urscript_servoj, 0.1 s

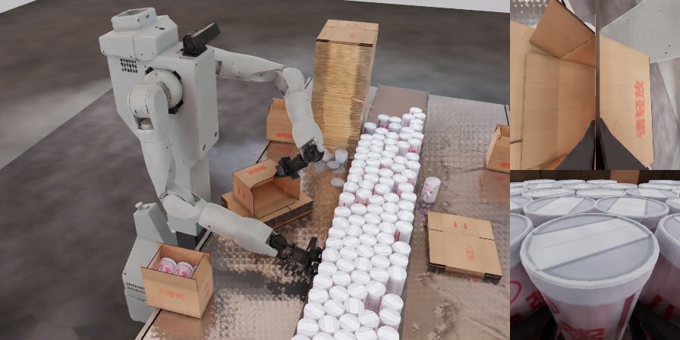R joints -9 -6 0 70 -5 -3 5, 735 -272 70, 97 4 -24, 4 -100 -1, 62. L joints 75 30 -100 -86 27 29 95, 426 16 223, -74 -8 -67, -63 45 63, 3. Camera 889 -1514 1353, -28 78 -56, 94 34 0
servoj([-0.1586, -0.1024, -0.0073, 1.2164, -0.0866, -0.0497, 0.0809]) # right
rq_move(80) # right
servoj([1.3024, 0.5218, -1.7501, -1.5043, 0.4694, 0.5066, 1.6536]) # left
rq_move(245) # left

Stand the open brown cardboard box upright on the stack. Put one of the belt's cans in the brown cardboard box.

servoj([-0.1426, -0.1036, -0.0103, 1.2776, -0.0866, -0.0924, 0.0757]) # right
rq_move(119) # right
servoj([1.3057, 0.5502, -1.7371, -1.5695, 0.4338, 0.4469, 1.6115]) # left
rq_move(255) # left
